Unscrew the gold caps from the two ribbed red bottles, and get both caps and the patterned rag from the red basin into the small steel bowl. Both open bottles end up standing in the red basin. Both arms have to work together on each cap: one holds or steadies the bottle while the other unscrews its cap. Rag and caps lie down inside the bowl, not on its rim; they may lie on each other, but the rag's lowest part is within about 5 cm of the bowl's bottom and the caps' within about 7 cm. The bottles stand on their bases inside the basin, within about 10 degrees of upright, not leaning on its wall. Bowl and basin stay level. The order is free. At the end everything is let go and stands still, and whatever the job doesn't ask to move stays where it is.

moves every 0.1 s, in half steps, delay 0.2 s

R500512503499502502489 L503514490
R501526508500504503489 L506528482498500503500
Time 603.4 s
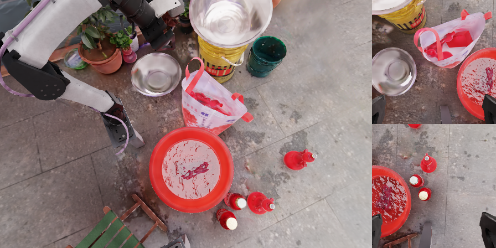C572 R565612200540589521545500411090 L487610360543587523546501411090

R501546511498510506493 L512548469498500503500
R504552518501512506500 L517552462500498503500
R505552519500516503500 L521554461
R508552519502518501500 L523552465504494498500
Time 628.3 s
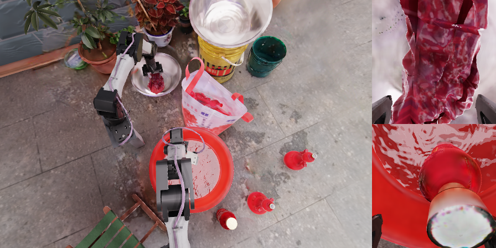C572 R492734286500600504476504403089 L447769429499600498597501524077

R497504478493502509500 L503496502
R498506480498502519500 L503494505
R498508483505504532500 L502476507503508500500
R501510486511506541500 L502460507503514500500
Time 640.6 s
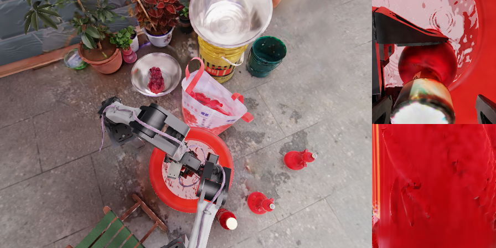C572 R490749283415536538458498409090 L493734282498600502403498524078

R500522490 L508500493
R501516493 L505500494
R499508494
hold
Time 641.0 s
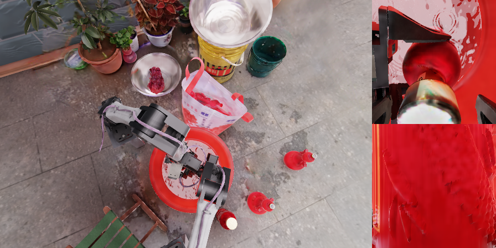C572 R491752282416539539458499409090 L494734281499600501403499523078

hold
hold
hold
R498498499502500501460 L502500501500500500460
R498498499502500501460 L503500500500500500460
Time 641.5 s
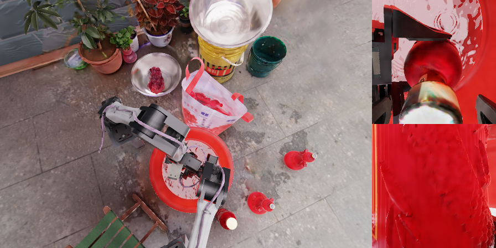C572 R491753282416539539458499409090 L494734281499600501403499523078

R500500500502500501460 L503500500500500500460
R500500500502500501460 L502500501499500502460
R500498500502500501460 L502500501499500502460
L502500501500500500460
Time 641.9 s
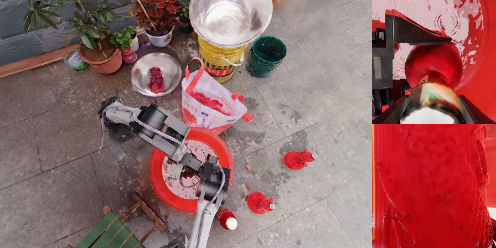C572 R491753282416539539458498409080 L494734281500600501403499523044

L501500498500454500490
L501500498500406500490
L500500500500366500490
L499498502500344500490
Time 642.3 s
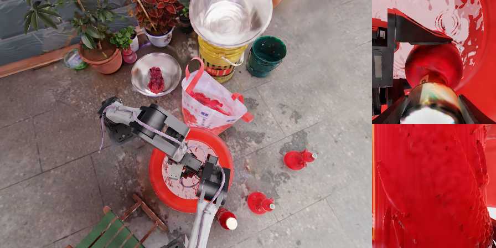C572 R491753282416539539458499409080 L494734281499600501401499510044

L499498502500332500490
L500498503500330500490
L500496503500328500490
L502496501500328500490
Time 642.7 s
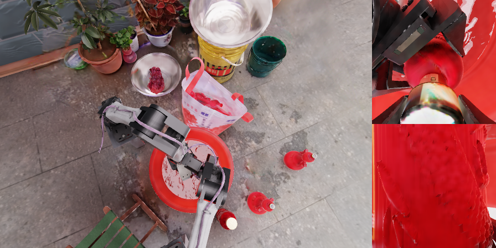C572 R491753282416539539457499410080 L494734281499600501420500440044

L500494500500328500490
L500494500500328500490
L500494500498326499490
L499498502498324499490
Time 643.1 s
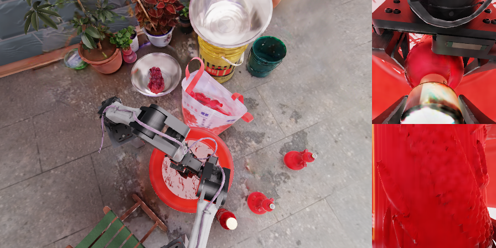C572 R490753282416539539458499409080 L494733281499600501487501401044

L499492502500368497490
L499484502498416499490
L499476502498456499490
L499476502498476499490
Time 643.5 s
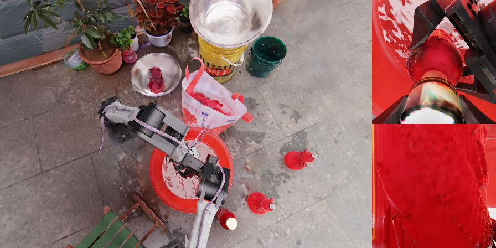C572 R490753282416538539458499409080 L494732281499600502551502414044

L501472498498486499490
L501468498498492499490
L501462498
L501460498
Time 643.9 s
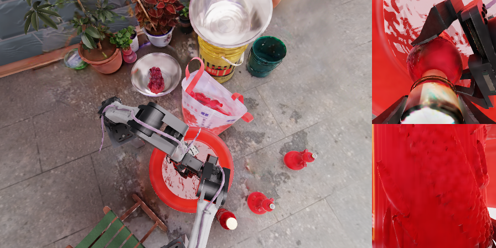C572 R490753282416538539458499409080 L494732281499600502559502419044

L500460500
L500468500
L500474500
L499478502
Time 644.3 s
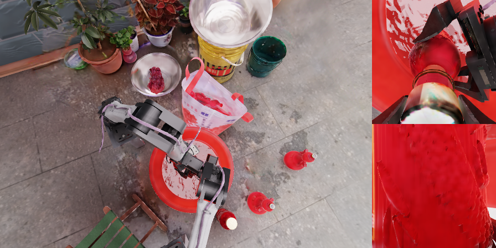C572 R490753282416538539458499409080 L494729280499600500559501419044

L499480504
L500482503
L502490504
L499496504
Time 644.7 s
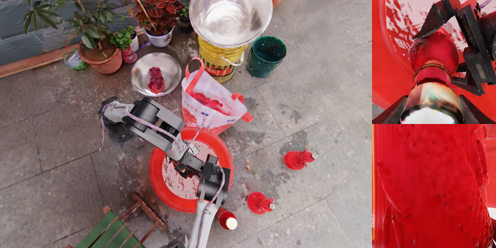C572 R490753282416538539458499409080 L494726280499600500560501420044

L498500503
hold
hold
hold
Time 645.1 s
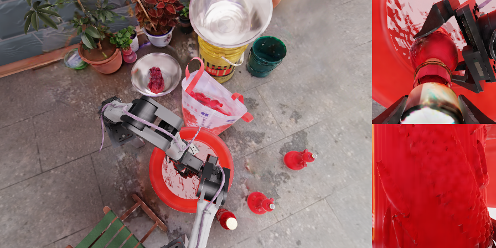C572 R490753282416538539458499409080 L493726280499600500560501420044

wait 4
R499500502500500500514 L495498516
R499500502500500500511 L487494533
R500500500500500500510 L476490553
L478488567498504496490
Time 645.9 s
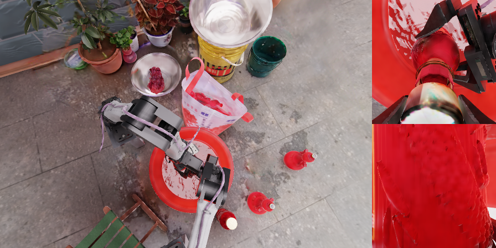C572 R490752282416538539458499409089 L491726282498600501560502420044

R502492501 L481492572498510493490
R502482504 L484496572498514493490
R503462502 L487502571496518492490
R505444507 L488504570496520492490
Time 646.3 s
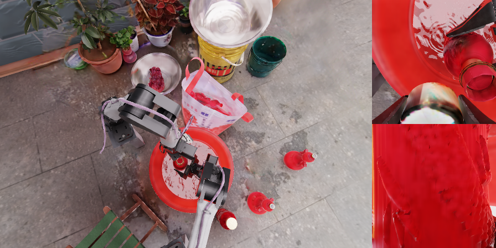C572 R490752282416538539458498409089 L484724295496600502561504421044

R509426515 L488504573496522492490
R508422519505500494500 L490504571496524492490
R515422510500500490500 L491502572497524490490
R523424500495500483500 L490502574497526490490
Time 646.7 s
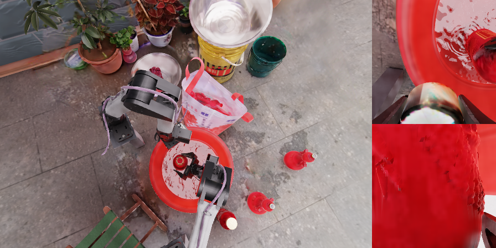C572 R490744282416538538458498410089 L479724308495600501558504419044

R537428491491500473500 L488504573497526490490
R552434485488500460500 L489506575497528490490
R564446471485500455500 L488506577499528492490
R566458458482498452500 L485508577499528492490
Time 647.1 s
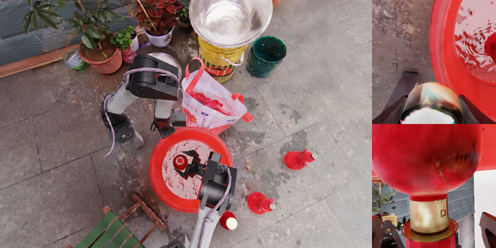C572 R493732281419544537457497410089 L474724320496600500554502416044

R565478437479498455500 L482510578501530493490
R564492423478498457500 L478512577499530494490
R561500413478496460500 L475516577500530497490
R563502414480496461500 L469520575500530497490
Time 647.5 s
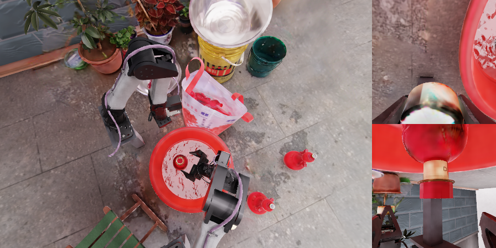C572 R503724276428560535456499410089 L470724334498600500549501413044

R565500418483496464500 L467522574498530499490
R566496420483494464500 L472522574498530499490
R565496418483494464500 L475524577500530497490
R563494417483494464500 L472526574498528499490
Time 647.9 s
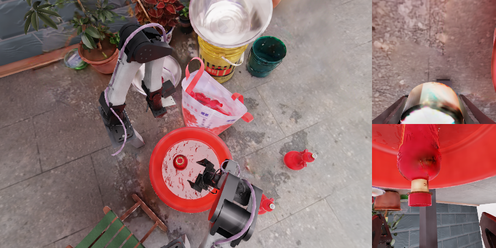C572 R511724264438572530454498411089 L464726347499600500544501410044

R563494414483494464500 L465528570497528500490
R564496416483492464500 L463528565494528501490
R566496417483492464500 L465530564494526501490
R566494414480492464500 L464530561493526502490
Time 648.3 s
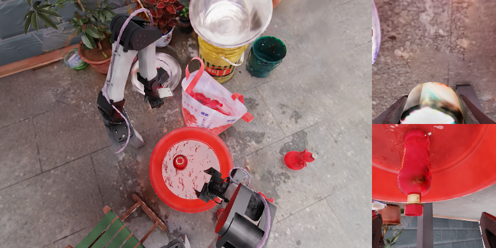C572 R520722253448581526453499412089 L460728361500600502539502408044

R564494413480492464500 L464532558492524501490
R562492412480492464500 L464534555492524501490
R564492410479492465500 L464536555492522501490
R564492410479492465500 L463536553492522501490
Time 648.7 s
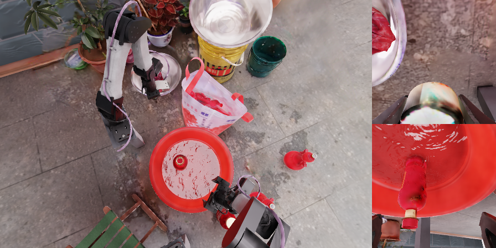C572 R529721243460589522452500412089 L454731375500600503533503406044

R565492411479492465500 L465538554490520500490
R565492411479492465500 L465538554490520500490
R565492411477492464500 L465538554490518500490
R568492414479492463500 L466538550488518498490
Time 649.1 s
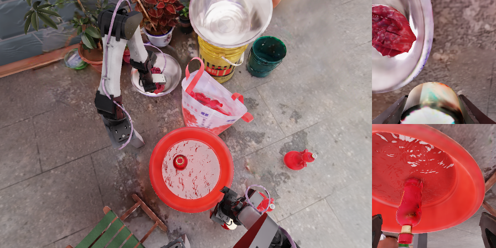C572 R537720231471594516451500413089 L449735389499600504528504404044

R570490415479492463500 L467540548488518498490
R571488413479492463500 L467542548488518498490
R573488415477492464500 L467542548488518498490
R571488413477492464500 L468542546488518498490
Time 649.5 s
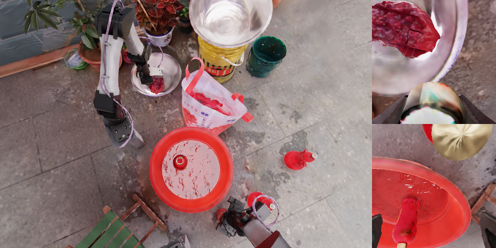C572 R545719220484598510451501413089 L443738402499600504523504403044

R554490435481490472500 L468542546488516498490
R535492456483490479500 L467544545487516497490
R521492476487490484500 L468548544487516497490
R514492483489492488500 L468552541488516496490
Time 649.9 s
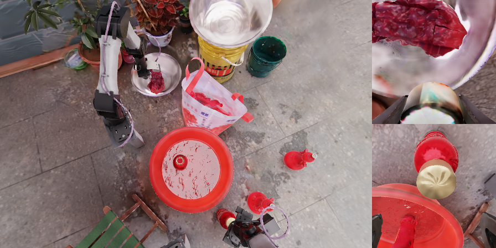C572 R552719211494600505451501413089 L438741415498600504518505402044

R512492484490494490500 L479544514488512496490
R510492485490494490500 L483550505487512497490
R510494487492496491500 L489554501485510496490
R507496491494496495500 L488558511488510496490
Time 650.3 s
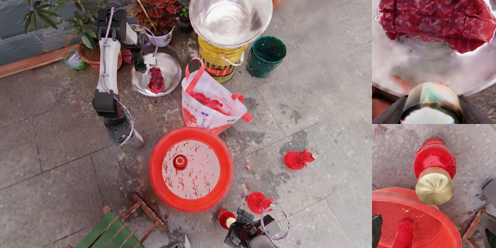C572 R553718210496600503452501412089 L433744424498600504514504401044

R504500495 L491548498491506495490
L492546488491506495490
L495548483491504495490
L497552490494504495490
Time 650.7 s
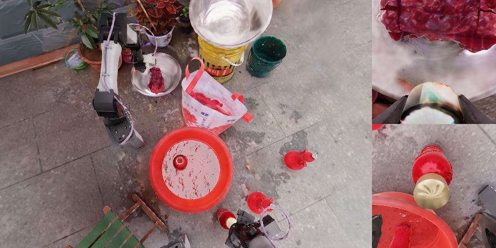C572 R554718209499600500454499411089 L431748429498600503512503401044

L497552488494504495490
L498548486494504495490
L499546489494504495490
L497544490494502495490
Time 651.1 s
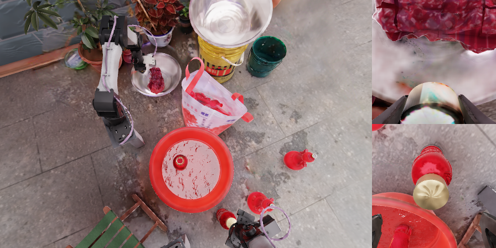C572 R554718209499600500454499411089 L430752430498600502511502401044

L497544490494502495490
L500538484494502495490
L501534480494502495490
L502532478494502495490
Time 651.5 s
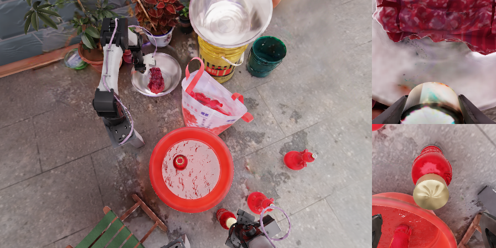C572 R554718209499600500454499411090 L430754431498600502511502401044

L502530478494502495490
L502530478494502495490
L502530478494502495490
L502528481494502495490
L504518488497502495490
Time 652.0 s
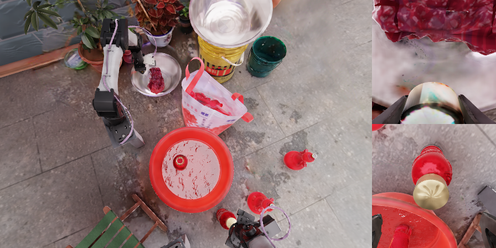C572 R554718209499600500454499411090 L429756430498600501511501401044

L506504499
L507496508
L504494508
L502494507
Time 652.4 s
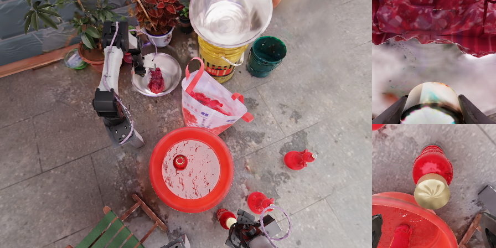C572 R554718209499600500454500411090 L429759428499600498510498401044

L502496504
L501496506
L499496504
L499496504
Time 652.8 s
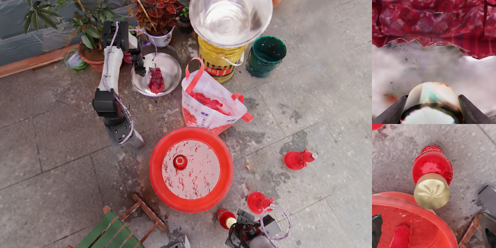C572 R554718209499600500454500411090 L430759428500600498510498401044

L499496504
L499496504
R497516500500500500489 L499512502
R496532502500500500489 L498526499
R496554502500500500493 L499550494
R498564503 L497574485
R505548504 L497570475
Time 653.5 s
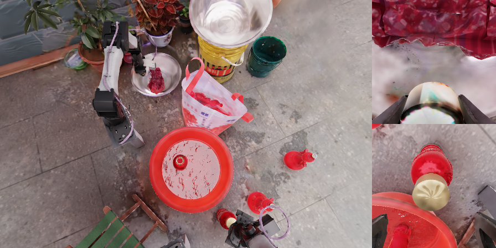C572 R553721209497600499455498411079 L430759430500600501510501401044

R512538507503502492500 L497566472
R515530507503502492500 L498554480
R512528507502502494500 L498544496
R506530502 L498542493
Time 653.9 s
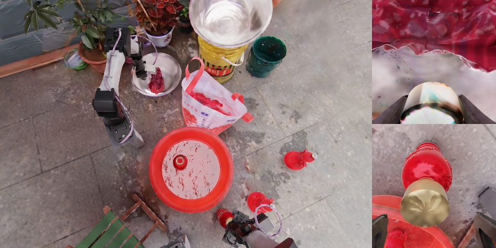C572 R553728209497600499455498411079 L430769427500600499510499401044

R504528501 L497542488
R503528500 L497540485
R503522500 L498534480
R501514498 L499532482
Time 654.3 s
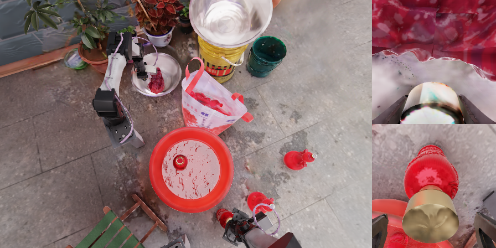C572 R553732210498600499455499411079 L430773428500600501510501401044

R503508500 L498530483
R501506498 L500534484
R500506497 L499536479494500501490
R498506496 L500530474492500501490
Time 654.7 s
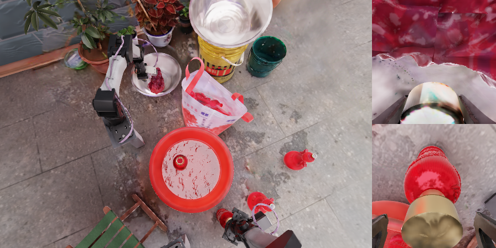C572 R554733210498600500455499411079 L430775429500600502510502401044

R497506498 L500524472492500501490
R497504498 L498518473492500501490
R498502496 L499516476494500501490
L499516476494500501490
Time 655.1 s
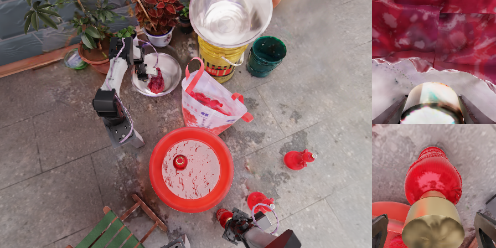C572 R554734210499600500454500411079 L430777429500600502510501401044

R497500498 L499516476494500501490
R497500498 L499516479494500501490
R495500496 L499514479
R497500498 L500510484
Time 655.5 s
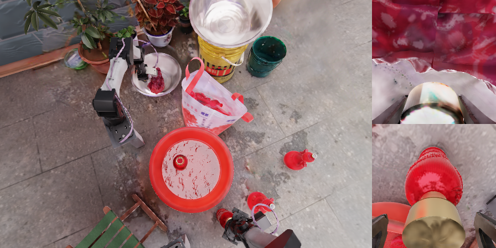C572 R554734210499600500454500411079 L430778428500600501510501401044

R497500498 L499504492
hold
hold
hold
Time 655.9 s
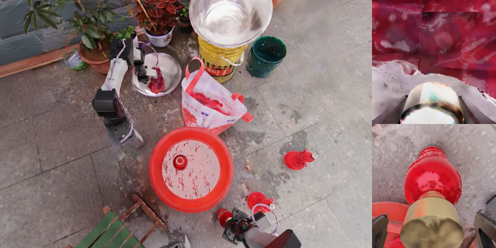C572 R554734210499600500454500411079 L430779426500600500510500401044

hold
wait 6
R500500497500500500460 L499498502500500500517
R500500497500500500460 L499498502500500500517
R500500497500500500460 L500498503500500500516
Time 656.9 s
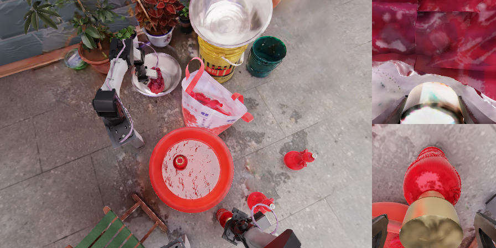C572 R553734210499600500454499411060 L430779426500600499510499401045

R500500497501500498460 L499498504
R500500497500500500460 L499482504
R500500497500500500460 L501468506
R500484497 L501440508
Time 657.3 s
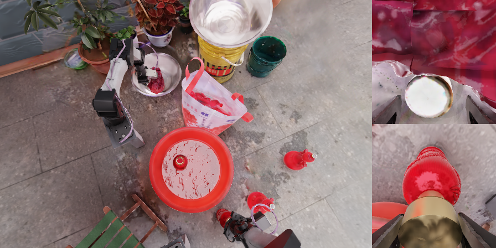C572 R553734210499600500454499411047 L429780425500600498510498401060

R500466497 L501414518
R501440498 L501396534507500501500
R506414502 L501388547513500500500
R513398506 L501386554514500501500
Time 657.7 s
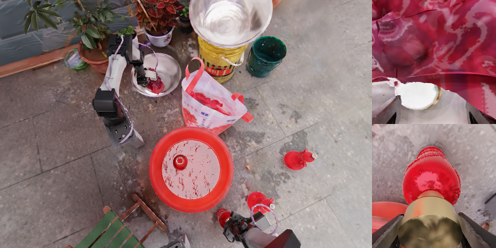C572 R552733209498600499454498411047 L429773419500600492510492401060

R524394511505500494490 L501388554516500500500
R524396511505500494490 L500390551514500501500
R515398507 L501390544513500500500
R506400502 L502416540510500500500
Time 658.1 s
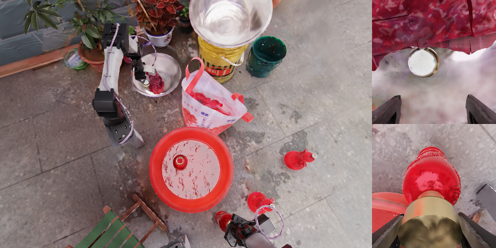C572 R553719209499600499454499411047 L429760421500600494510494401060

R498400499 L501442537510500500500
R500400497 L501466531508500499500
R504396501 L501474521507500501500
R512420504 L501474524507500501500
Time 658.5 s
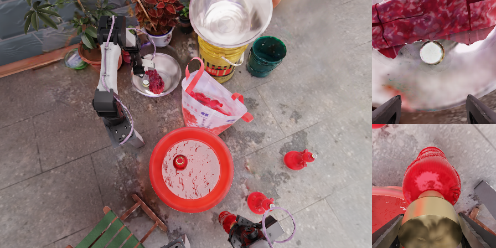C572 R552706209498600499454498411047 L429753423500600496510496401060

R518422509 L501474524507500501500
R520426511505500494490 L500472528508500499500
R520422511505500494490 L502476527507500501500
R523432510505502491490 L501484518
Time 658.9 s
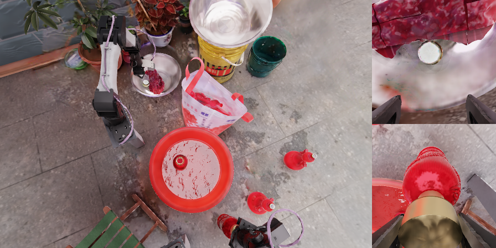C572 R551698208495600498454496411047 L429751424500600496510496401060

R524438511505502491490 L501496508
R524442511506500492490
R524442511506500492490
R526442513506500492490
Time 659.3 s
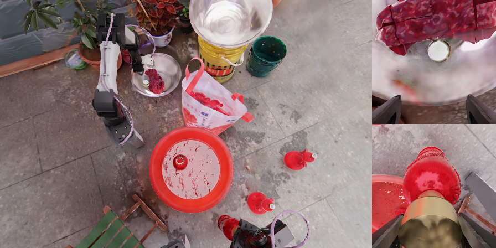C572 R550693208495600498454496411047 L429749426500600498510498401060

R527444514506500489490
R527444514506500489490 L500504497
R526444513506500489490 L499506494
R526446513506500489490 L501506493
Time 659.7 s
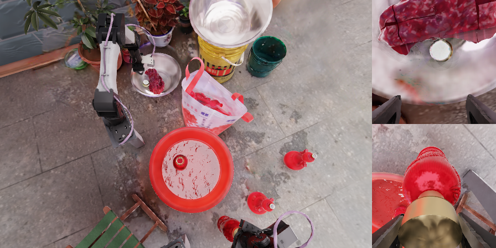C572 R550690208494600497454495411047 L429749427500600499510499401060

R526452513506500489490 L501506493
R526458513506500489490 L499506494
R526460513506500489490 L499506494
R527462514507500488490 L499506494
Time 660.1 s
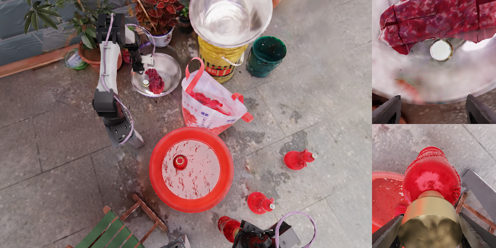C572 R550688208494600497454494411047 L429749427500600499510499401060

R529462515507500488490 L499506494
R527466514507500488490 L499506494
R521478512506500492490 L499506494
R509492505 L502506494
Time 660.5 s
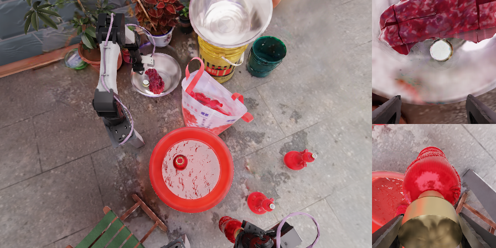C572 R552684209497600499454497411047 L429749427500600499510499401060

L501504496
R496504499 L501506496
R497504500 L499504494
R499504502 L499504494
